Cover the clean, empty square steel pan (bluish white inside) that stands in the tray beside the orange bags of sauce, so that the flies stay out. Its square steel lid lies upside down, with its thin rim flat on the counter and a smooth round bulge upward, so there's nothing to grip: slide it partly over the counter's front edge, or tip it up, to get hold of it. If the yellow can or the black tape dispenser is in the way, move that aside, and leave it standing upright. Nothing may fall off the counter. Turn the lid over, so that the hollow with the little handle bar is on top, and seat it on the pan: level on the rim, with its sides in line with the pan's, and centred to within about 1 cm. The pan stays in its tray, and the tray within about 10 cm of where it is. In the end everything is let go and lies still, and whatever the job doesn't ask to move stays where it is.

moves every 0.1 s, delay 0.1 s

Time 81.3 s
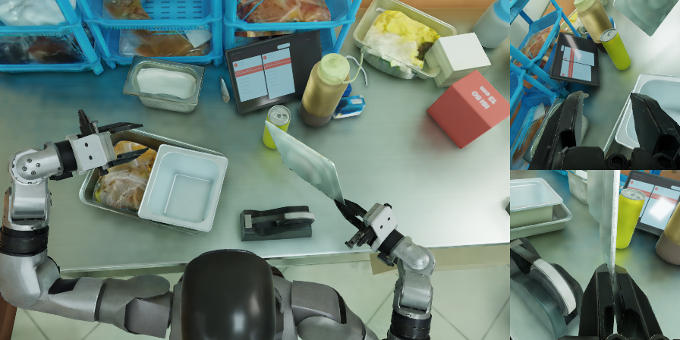C569 R551676305433529568567486573002e571680231 L461653324584536541521548415035e419659266

R476476513523487467498 L526511500505514519500
R478478512524488468498 L525507499506512520500
R479478512524488468498 L523504498507512520500
R480480512523488468498 L523502497508512520500
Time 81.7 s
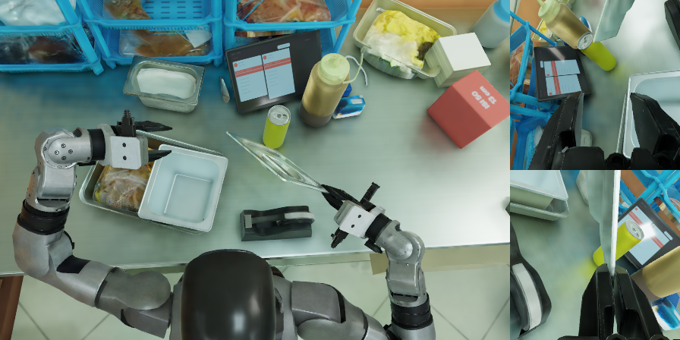C569 R541668309434535566543445572002e575676238 L471655323581552528493556417035e422659277

R480480512523489468498 L522502497509512520500
R481481512524489469498 L522502497509512519500
R483481512524489469498 L524503497509512519500e517481515
R483482512524489469498 L525503497509512519500e518478513
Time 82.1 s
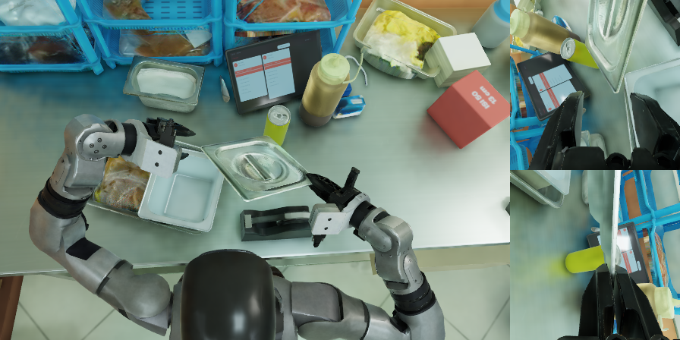C569 R532662312438541567507418557002e578669246 L479655322570568522466559427035e428655285

R485482512524490469498 L527506497509512520500
R486481513525490470498 L530510499508513520500
R487481513525490470498 L532515501509512518500
R487481513525490470498 L534520504509511516500
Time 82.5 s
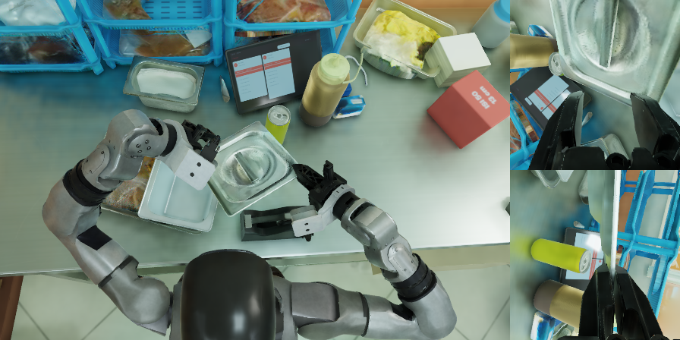C569 R524658314444544570468410530002e578661252 L489658320556581518441554440035e435649290

R491483511521493476498 L526520506507506510500e517490507
R495485509517495482498 L519517506505503505500e509491502
R500487507511498491498 L508509504
R502489505507500496498 L507504500
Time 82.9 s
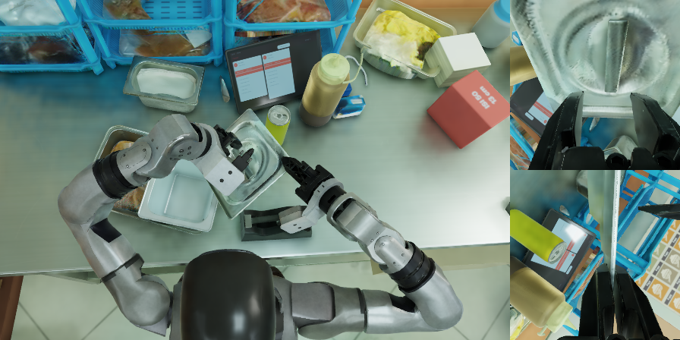C569 R519656315448543573442419507002e577654255 L496666323546587520430549447035e440646293

R503490504504501500498 L504496500
R503491504503501500498 L504494500
R503491504503501500498 L504494500
R503491503503502500498 L504494500
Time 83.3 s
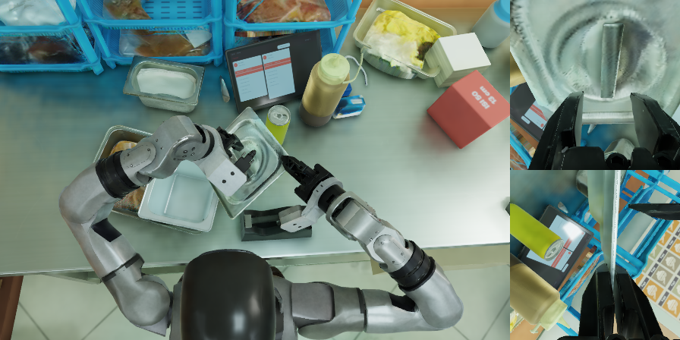C569 R519655316448543574440420505002e577653256 L497667323546587519430548448035e440646294

R502494502 L503495500
R502496502 L502496500
R501498501 L501497500
hold
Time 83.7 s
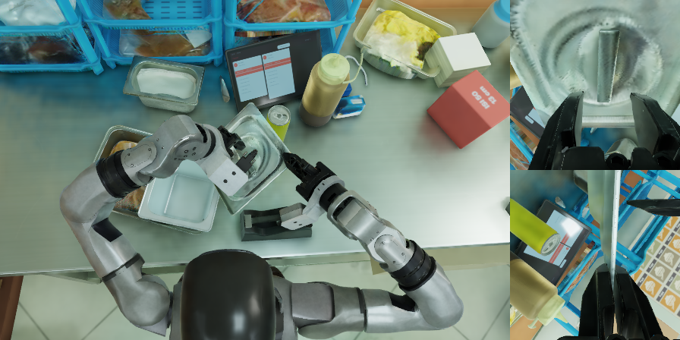C569 R519654316449542575441420504002e577653256 L498666323546586520430549448035e441646294

hold
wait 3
L504506500
L507512500
L510518501
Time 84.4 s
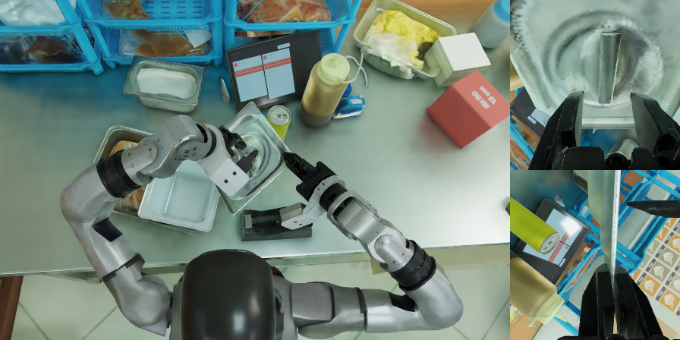C569 R520653316449541575441420504002e577653256 L499666323547586520430550449035e441646294

L510522503
L508518503
L505514503e501499500
L502508503e499497499
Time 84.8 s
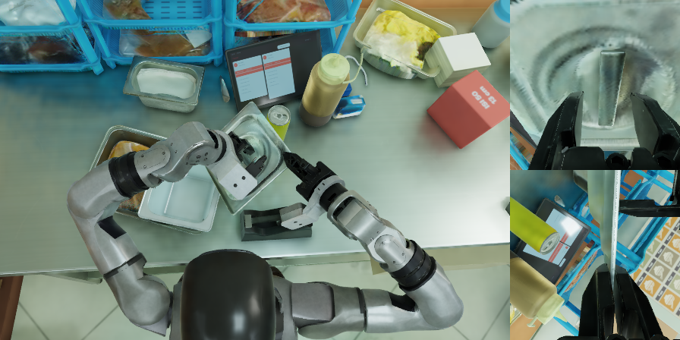C569 R520653316449541575441420504002e577653256 L502672323547586519430550449035e442648295

L500505501
L499503500
hold
hold
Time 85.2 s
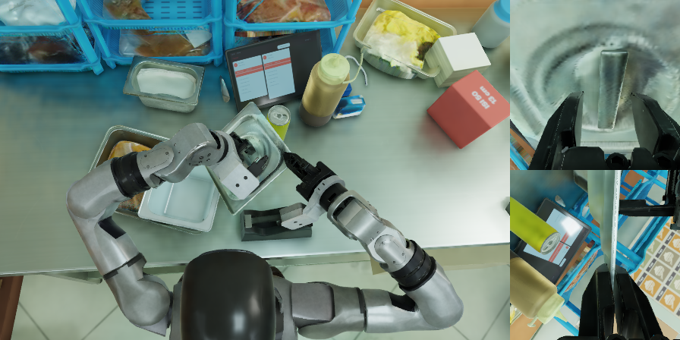C569 R520653316449541576440420504002e577653256 L503673324547586520430550449035e443647295

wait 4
L500501500500500499465
L500501500500500499465
L500501500500500500478
L500500500500500500485
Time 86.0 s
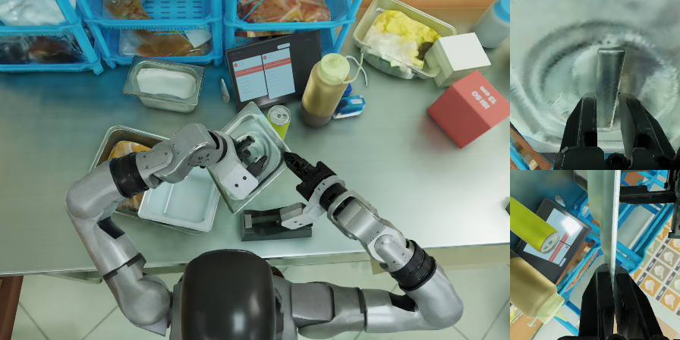C569 R520653317449541576440420504002e577653256 L502673324547586520430550449015e442647295

L500500500499500500485
L500500500499500500485
hold
hold
hold
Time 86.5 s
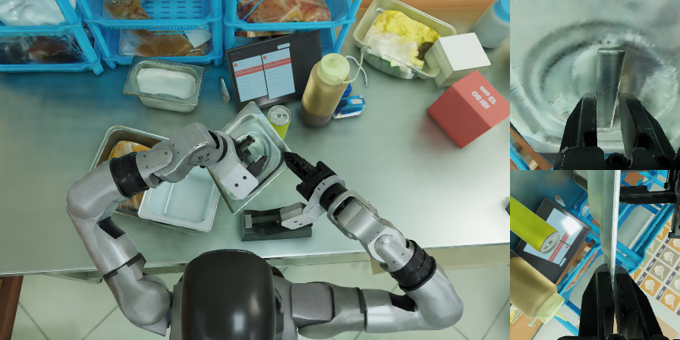C569 R520653317449541576440420504002e577653256 L502673324547586520430550449015e442647295

hold
R499500500500499500540
R499500500500499500540
R501502499499500499540
R500503499499500499540 L501499501
R500502499499500500536 L501499501
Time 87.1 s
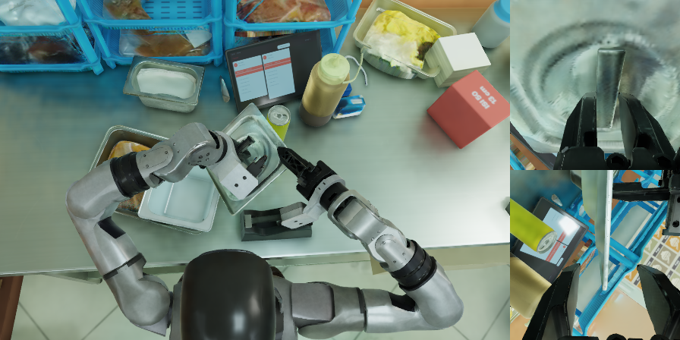C569 R520653317449540576441419503052e577653256 L502674323547586518430549448015e442647295

R500502499499500500521
R500501500500500500507
hold
hold
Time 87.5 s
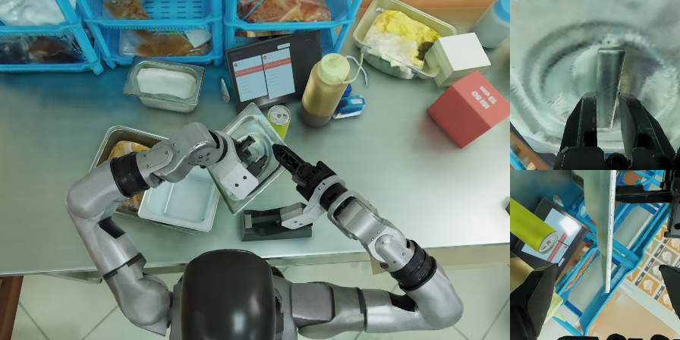C569 R519653316449541576441419503080e577653256 L503674323547586519430549448015e442647295

hold
R502500498
R504498495
R506496492 L492504499504505505490
R506494489 L484509498508510510490
R507494489500500500500 L473516497512518517490
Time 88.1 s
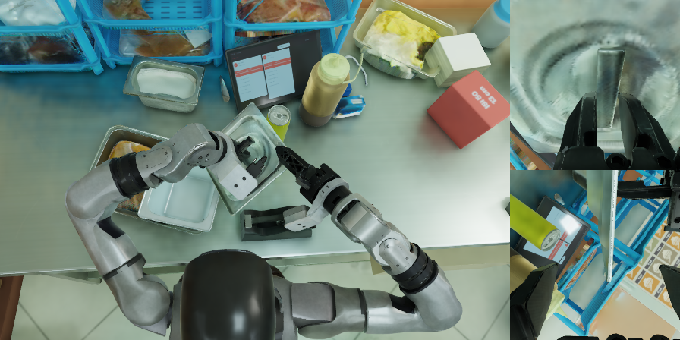C569 R521652315449540576441419503080e578655255 L501674323545587520428549451015e442647295

R508494489 L468521496513522521490
R510495490500501500500 L463522494513525523490
R511495491500502500500 L462521493512526523490
R512496493500503500500 L459518491510526524490e485497487
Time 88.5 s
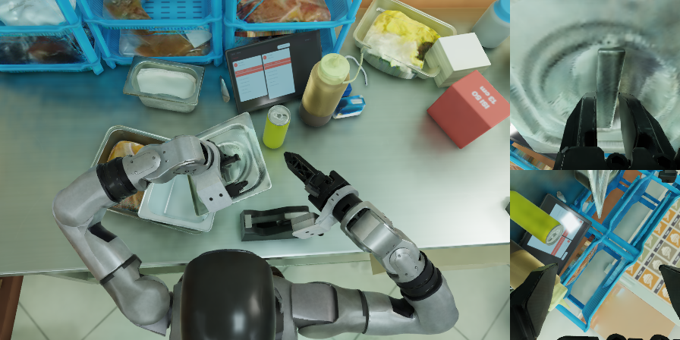C569 R525651312450540577441419504080e579660253 L490679322530592523409535478015e437648292

R512497495500503500500 L458516490508527524490e487495486
R513498497500504500500 L456519488503527524490
R514498498500504500500 L456524486499527523490
R512499500499504500500 L469523491499518516490
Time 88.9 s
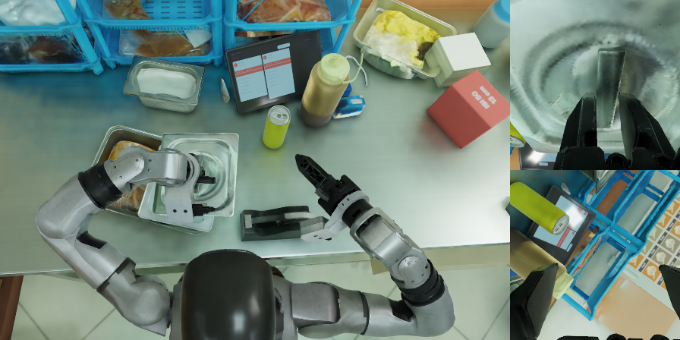C569 R530650310454539579442419506080e579663252 L475685318510597524401507515015e432648287

R509500501499503500500 L482522495499510509490
R505501501 L494515498499504503490e498498497
R502501500 L497508499e499496497
L497504499
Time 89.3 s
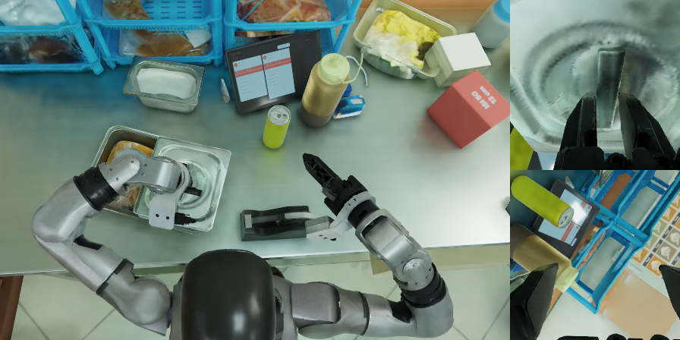C569 R531650310456540580442419508080e579664251 L471689317506597524403500523015e430649286

L497505498
L498504498
L498503499
L498503499
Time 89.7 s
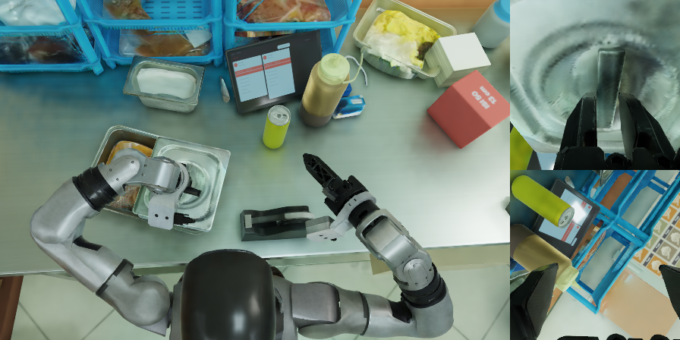C569 R532650310456540580442419508080e579664251 L471690317505597523403500523015e430648285

L499501499
hold
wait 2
L500505499
L500510498501499500490
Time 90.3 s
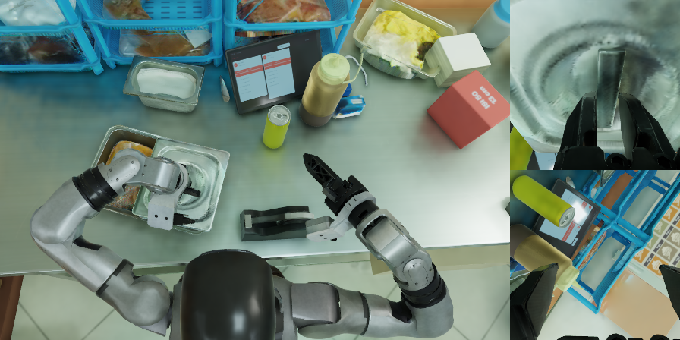C569 R532650310456540580442419509080e579664251 L470691317505597522403500523015e430648285

L500514499
L501515500
L501512501
L500508502
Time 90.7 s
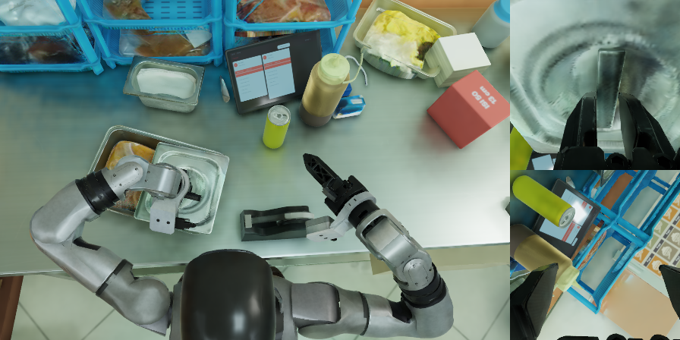C569 R532650310456540580442419509080e579664251 L470695316505597522402500522015e429650285

L500503502
L501502500e501496499
L500502500e501496499
L500503499
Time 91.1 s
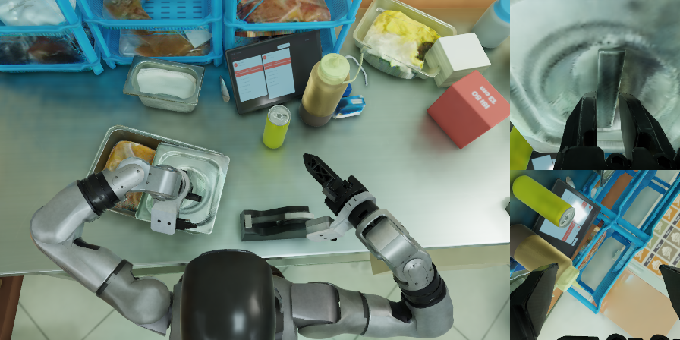C569 R532650310456540580442419509080e579664251 L471696316505597524403500522016e429650285

L499502500
L499502500
L499502500
L499502500
L499502500499500500517
L499502500499500500517
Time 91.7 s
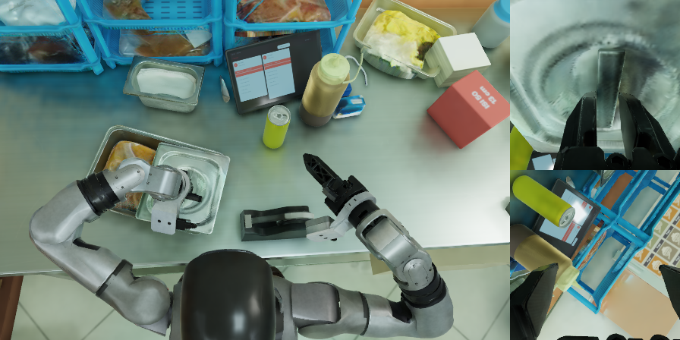C569 R532650310456540580442419509080e579664251 L471696316505597524402500522016e429650285

L499502499500500500514
L500502498
L501501498
hold
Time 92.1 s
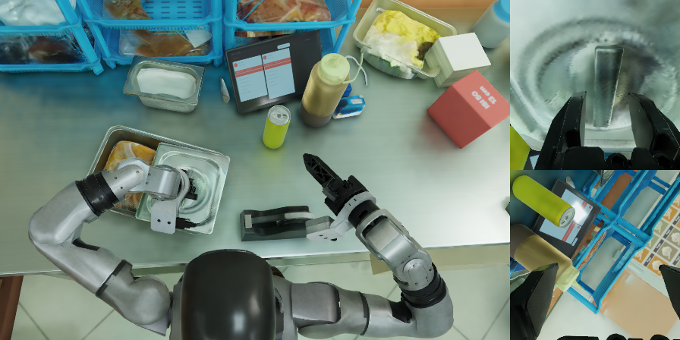C569 R532650310456540580442419509080e579664251 L470696317505597525402500521031e429649285

hold
L500491499
L500480499
L498463499499500491500
L494451500499500482500
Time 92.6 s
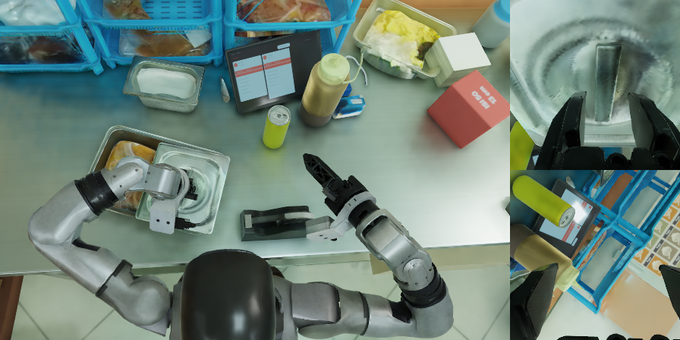C569 R532650310456540580442419509080e579664251 L470691316507597523402502522031e429648283

L492455500500500478500
L495463500500502479500
L499478500501502487500
L501488500501502493500
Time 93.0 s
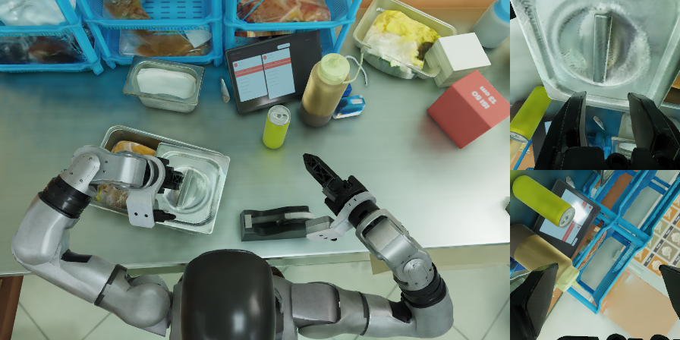C569 R532650310456540580442419509080e579664251 L467680316527593523405523521031e426647278

L502494499501501497500
L502495500
L502496500
L502496500
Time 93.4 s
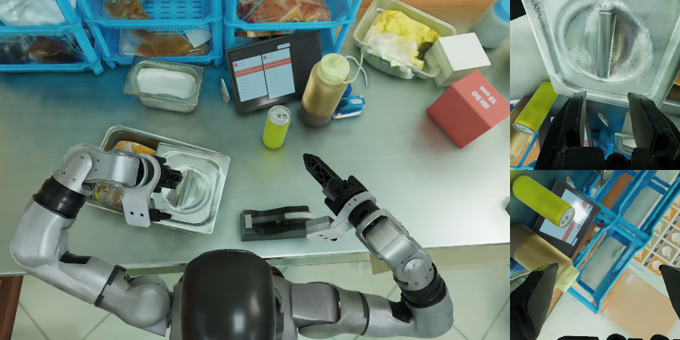C569 R532650310456540580442419509080e579664251 L467679316529593523405524521031e426647277

L501497500
L501497500
L501498501
hold
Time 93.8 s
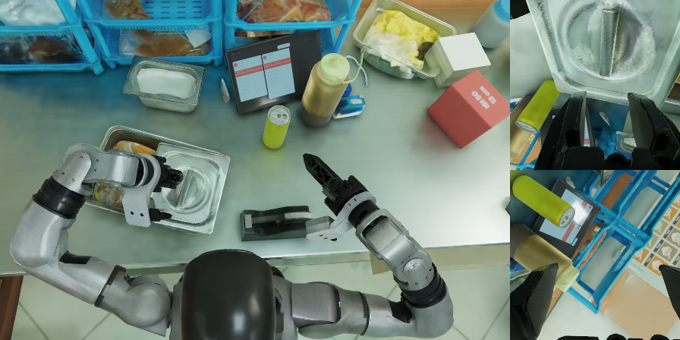C569 R532650310456540580442419509080e579664251 L467678316530592524406525522031e426647277

hold
hold
hold
hold
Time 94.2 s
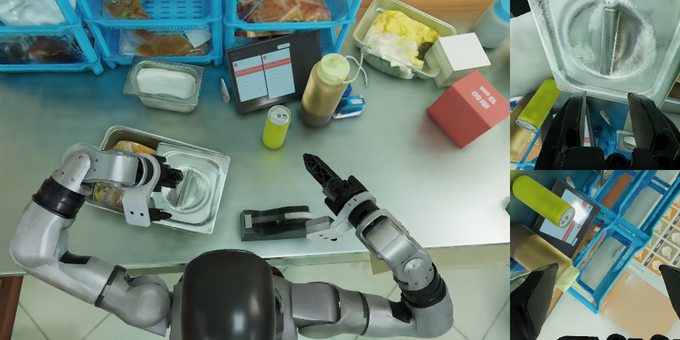C569 R532650310456540580442419509080e579664251 L467678316530592524406525522031e426647277

hold
hold
hold
hold
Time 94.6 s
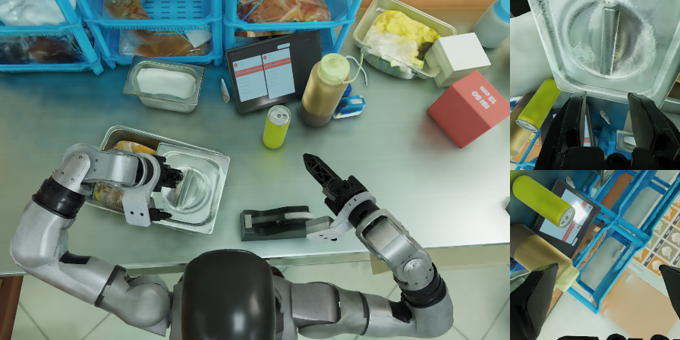C569 R532650310456540580442419509080e579664251 L467678316530592524406525522031e426647277

hold
hold
hold
hold
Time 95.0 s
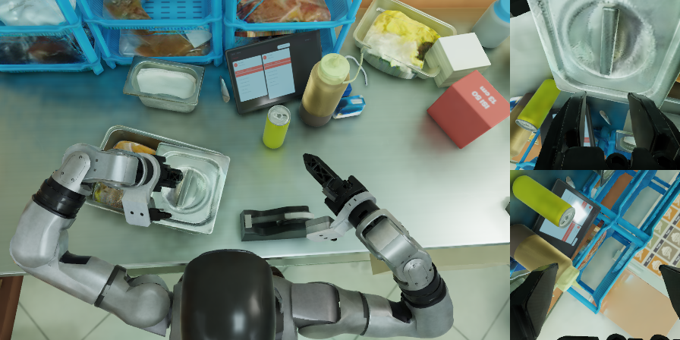C569 R532650310456540580442419509080e579664251 L467678316530592524406525522031e426647277

done
